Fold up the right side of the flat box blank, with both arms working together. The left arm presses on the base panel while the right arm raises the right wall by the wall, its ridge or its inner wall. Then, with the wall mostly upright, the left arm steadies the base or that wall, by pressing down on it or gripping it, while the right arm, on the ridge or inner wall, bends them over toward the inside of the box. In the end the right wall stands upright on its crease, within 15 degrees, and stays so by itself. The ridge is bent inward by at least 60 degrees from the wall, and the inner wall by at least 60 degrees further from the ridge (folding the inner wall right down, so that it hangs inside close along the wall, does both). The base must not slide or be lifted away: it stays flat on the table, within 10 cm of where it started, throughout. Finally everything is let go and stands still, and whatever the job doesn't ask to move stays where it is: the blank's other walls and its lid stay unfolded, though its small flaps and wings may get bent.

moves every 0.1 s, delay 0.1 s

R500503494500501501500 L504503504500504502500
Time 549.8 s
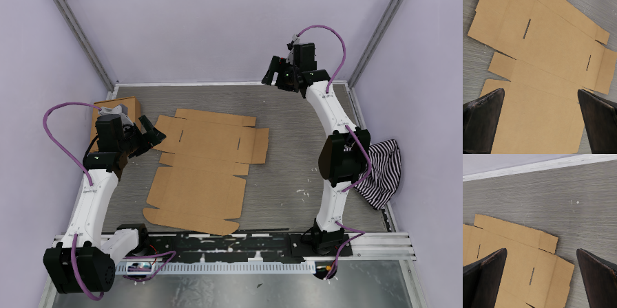C561 R537679427465558574591541511083 L431685370516559579586453517083

R500505488500501502500 L507506509501509503500
R499508478500503504500 L512510516501516506500
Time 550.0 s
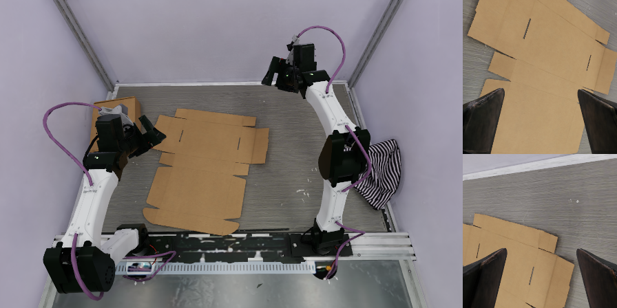C561 R538682426466559573591541509083 L431686370517560579587453517083

R499495474504504506500 L517511522503522508500
R498480473509505507494 L521509525505526509500
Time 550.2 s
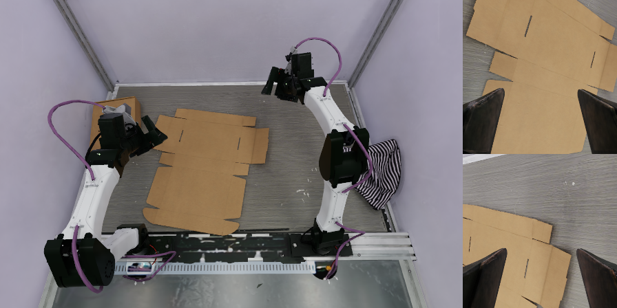C561 R538691421467565568591541505083 L432689372519562576588455514083

R496472477513505508494 L525504528508529510500
R495476479513505509494 L526499530511531509500
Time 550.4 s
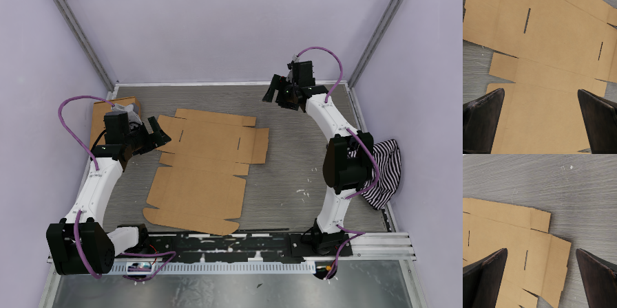C561 R539692415466565568590544503080 L434695374525565572591459506083

R495484480511505508500 L526495532512532509500
R497491480509506508500 L525495532512532509500
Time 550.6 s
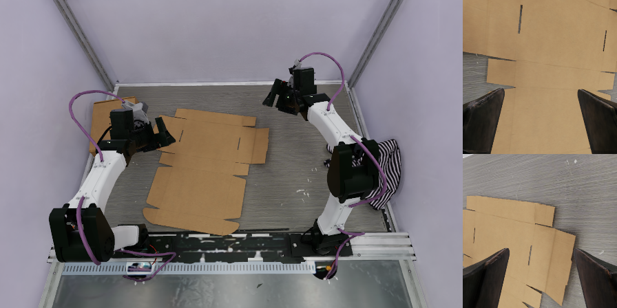C561 R538692410465562570588547502077 L437698377531566568592462494083

R497493481509506508500 L525497530512532509500
R497493481509506508495 L525500529512532509500
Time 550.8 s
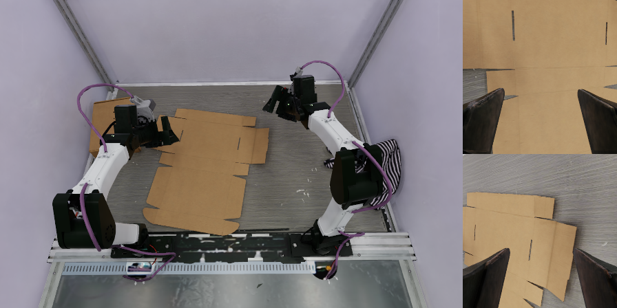C561 R538695405465562571587549500076 L440700381538567564592466481083

R497492482510506508495 L525502527511532509500
R497493484510507508495 L524504527511532508500
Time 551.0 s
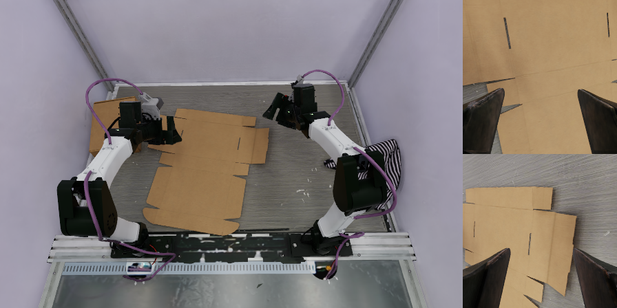C561 R538698400465561571586551498074 L442703384543567560590470469083

R497495484510507508500 L524505526510532508500
R497497485510507508500 L523508523509532508500
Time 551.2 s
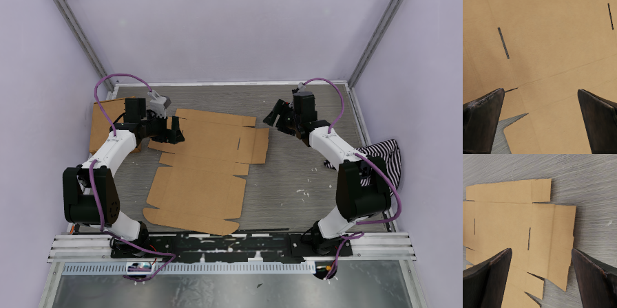C561 R537701396465560572584553496071 L445706388548568555586475456083

R497498486509507508500 L523510521508532508500
R498499488509507508495 L523512517507533508500
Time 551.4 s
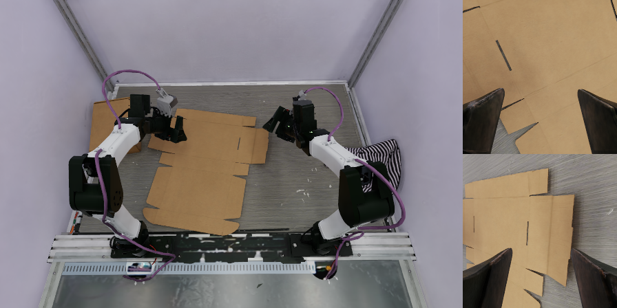C561 R537705391466559573583556494071 L447709392552569551581480445083

R498500489509507509495 L522514515506532508500
R498502490510507509494 L522516513505532507500
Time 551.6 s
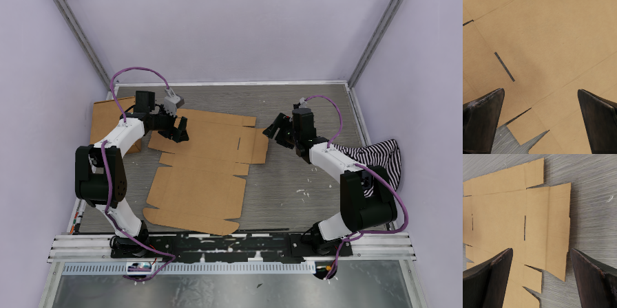C561 R537708387466558574581558492068 L449712395555571545574484434083

R498502491509506508500 L521516511504531507500
R497493498510505507500 L517510506503525504500
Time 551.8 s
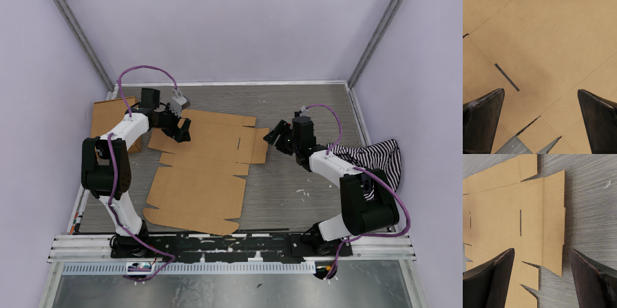C561 R537713383466558574579560490064 L451716398557573538565489425083

R497490502510505507500 L515508503503523504500
R498488504511505506500 L514505501502522503500
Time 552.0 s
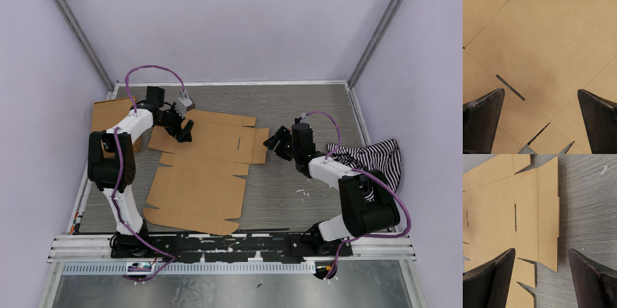C561 R537716381466557575578562488064 L453720400558575532555492417083

R498491501509505506500 L515504503502521503500
R499489503508504505500 L514502501501517501500
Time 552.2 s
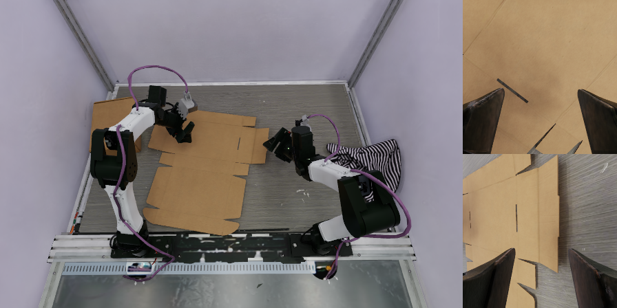C561 R537717380466555576577563488064 L453721401558576529550494414083

R499487505508504505500 L513502497501517501500
R499486506509504505500 L512501497501517501500
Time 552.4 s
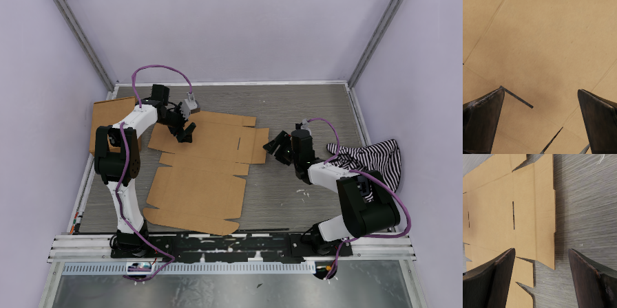C561 R537719379466555577575564487064 L454723401558577525544496411083

R499489504508504505500 L512500500501517501500
R499491503507504504500 L513501499500517501500
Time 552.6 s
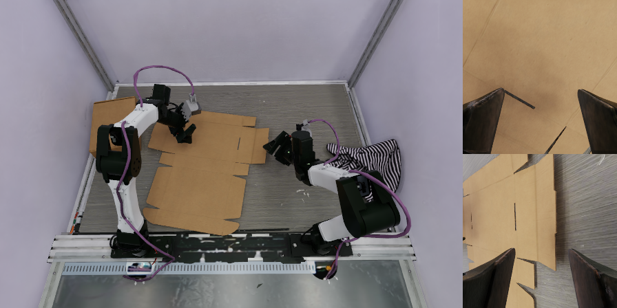C561 R537719378466553578574566487064 L454724402558578522539497408083

R498491504507504504495 L512502497499517501500
R498492504507504504495 L512502496499517501500
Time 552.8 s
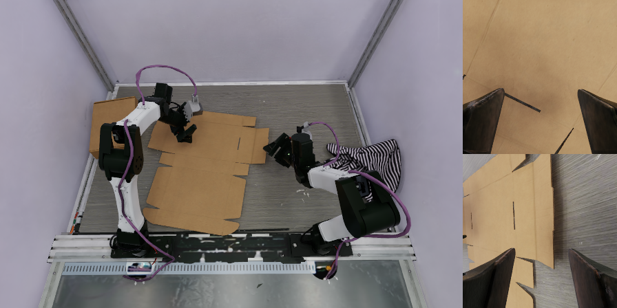C561 R537720378467553578573567486063 L455725403558579520533499406083

R499492505506503504500 L511500495499514500500
R500491506506503503500 L510498494499510499500
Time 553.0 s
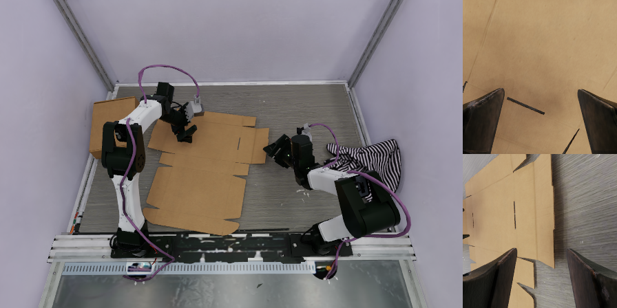C561 R536720377467551579572568486059 L456727404557580516526500403083

R500490508505502502500 L509495494499507498500
R500491507505502502500 L509494495499505498500
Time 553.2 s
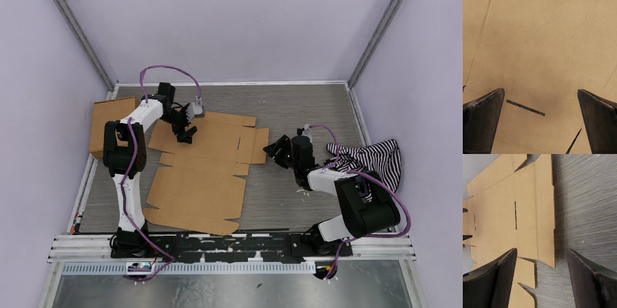C561 R536720377466550580571569487059 L456727403557581514524500403083

R500492506504502501500 L509493496499504497500
R500492506504502501500 L509493497499504497500
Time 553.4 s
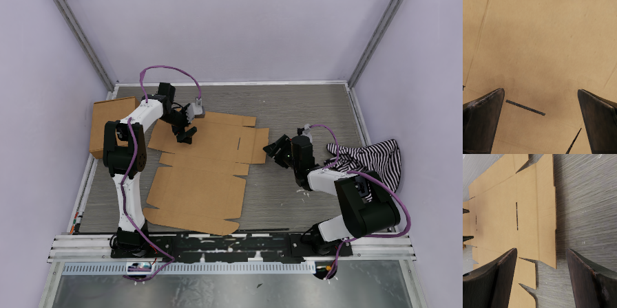C561 R536720377466550580571569487059 L456727403557581514523500403083

R501493506504502501500 L509493497499504497500
R501493505503502501500 L509493497499504497500
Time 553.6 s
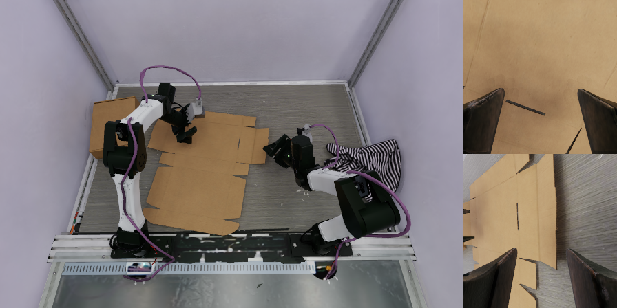C561 R536720377466550580571569487059 L456727403557581514523500403083

R501493505503502501500 L509493497499503497500
R501494505503502501500 L509493497499503497500
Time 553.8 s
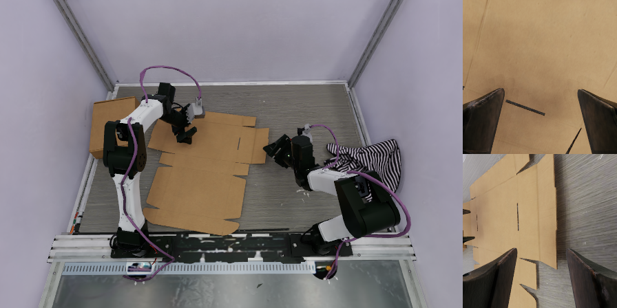C561 R536719378466550580571569487059 L456727403557581514523500403083

R501494505503502500500 L509493497499503497500
R501494505503502500500 L509493497499503497500
R501494505503502500500 L509493497499503497500
R501494505503501500500 L509493497499503497500
R500494505503501500500 L508493497499503497500
R500494505503501501500 L507495498499503497500
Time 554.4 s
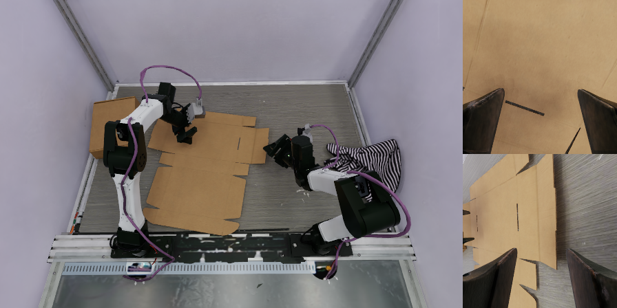C561 R536719378467550580571569487059 L456727403558581513522500402083

R500494505503501501500 L504498498
R500494505503501501500 L502500498
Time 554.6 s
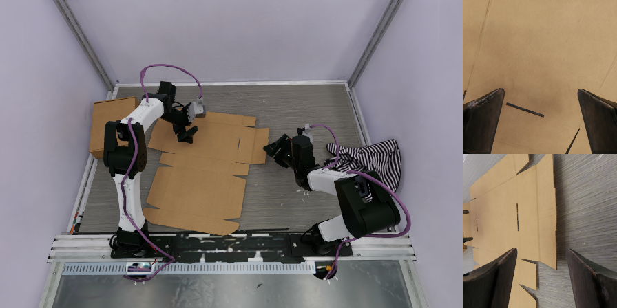C561 R536719378467550580571569487059 L457725403559580512521500402083

R500494505503501501500 L502501498
R500494505503501501500 L501501499
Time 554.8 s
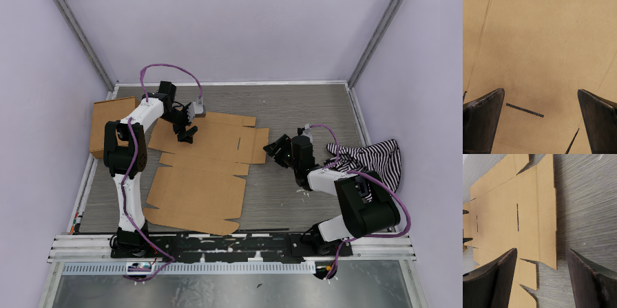C561 R536719378467549580571569487059 L457725402559580512520499402083

R500494505503501501500
R500494505503501500500
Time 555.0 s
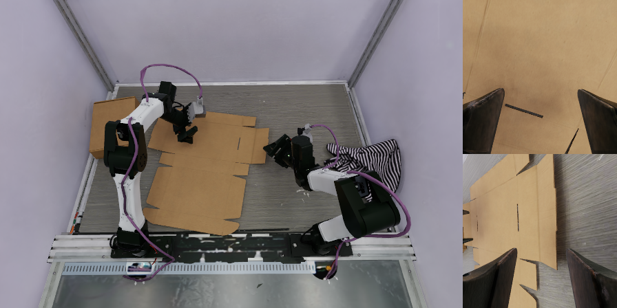C561 R536719378467549580571569487059 L457726402559580511520499402083

R500494504503501500500
R500495504503501500500
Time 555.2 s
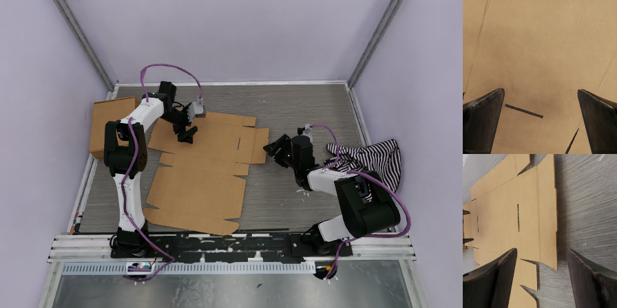C561 R536719378467549581571569487059 L458725402559580511520499402083

R500495504
R500495503
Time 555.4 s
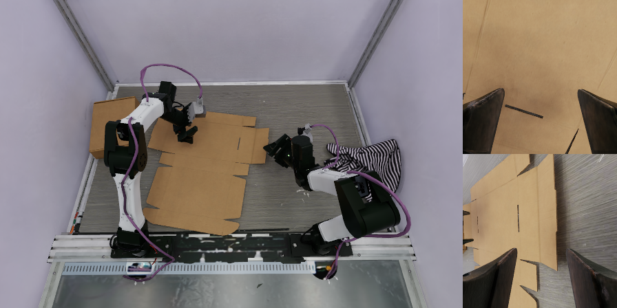C561 R536719378467549581571569487059 L458725402560580511520499402083

R500496503
R500496503
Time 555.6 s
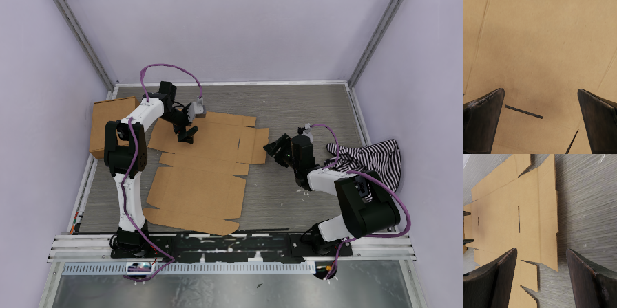C561 R536719378467548581571569487059 L458726402560579511520498402083

R500496503
R498502501 L501505499
R496508500 L501511498
R494515500 L502517498
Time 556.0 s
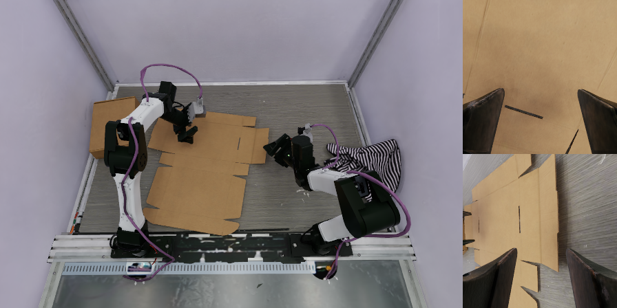C561 R536719378467548581571570488059 L458726402560579511520498402083

R493520501 L502523496
R493517504 L502526494
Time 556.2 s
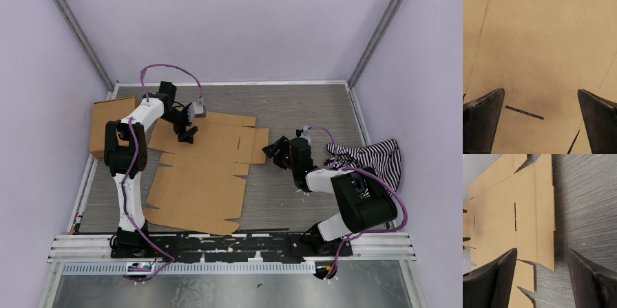C561 R535723377467549580571569487059 L458726402560579511520499402083

R493513506504502501500 L503526494
R492506507505502502500 L502522494
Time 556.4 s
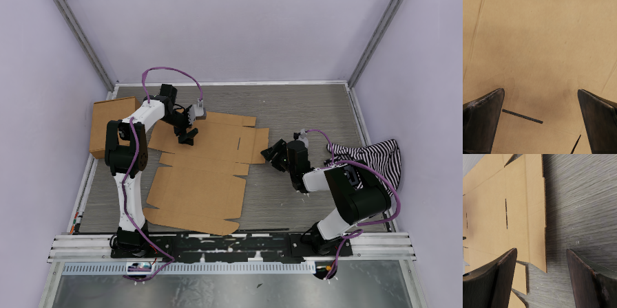C561 R534727377467551580572568486059 L458729402560579511520498402083

R491503507505502502500 L502519494
R490504504 L500517492
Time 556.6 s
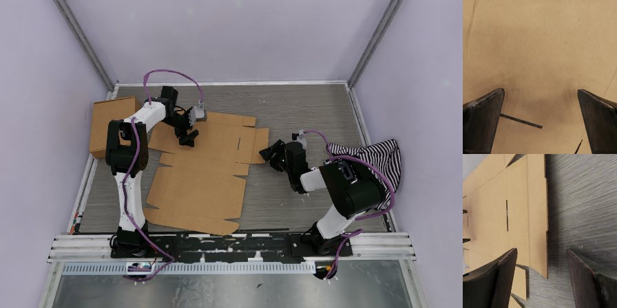C561 R532728378467547582571570488059 L458732401560579511519498402083

R489505502 L500516491
R489505501 L499514491
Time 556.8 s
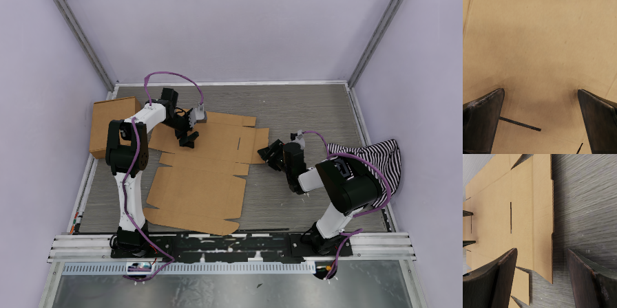C561 R531728379467546583570570490059 L458733401560579511519498402083

R490505501 L499513490
R491504502497501499500 L498513489
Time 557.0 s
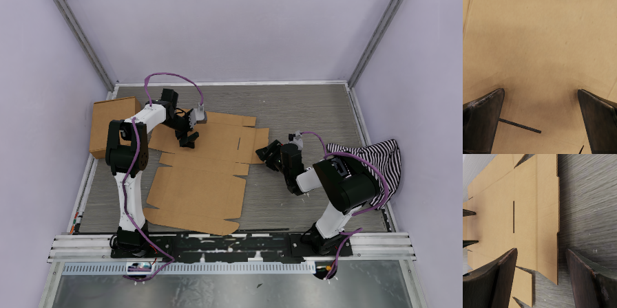C561 R529728379467544583570571490058 L458734401560579511519499402083

R491503503497501499500 L498513489
R496501503497501499483 L498513489498499502500
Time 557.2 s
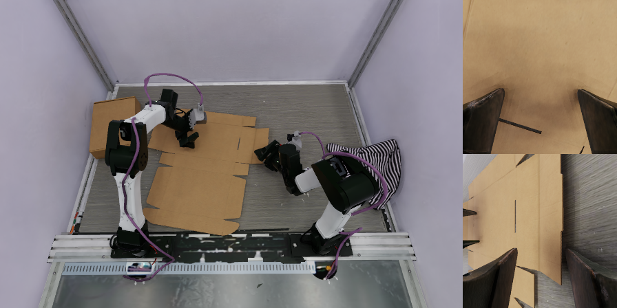C561 R528728379467544583570571490058 L458734401561578512519500402083

R500499502497501498483 L498513489497499502500
R504496503498501499467 L498513489497499502500
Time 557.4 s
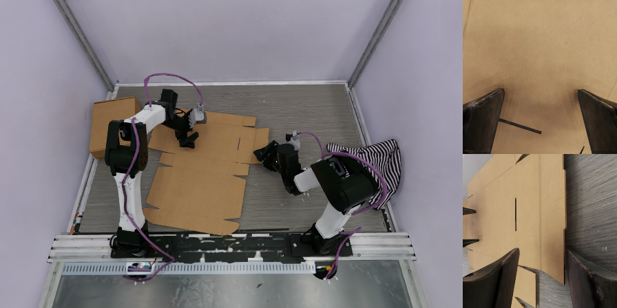C561 R527729378467547582570570488042 L458734401561578512519500402083

R504491505500501499478 L498513489497499502500
R503487506501500500465 L498513489497499502500
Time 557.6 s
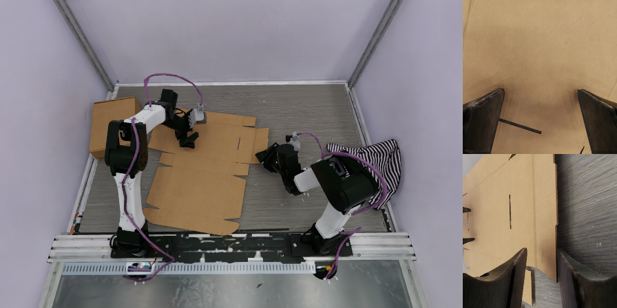C561 R527730377467549581571569487029 L458734401561578512519500402083

R502484507503500501479 L498513489497499502500
R501484507503500501489 L498513489497499502500
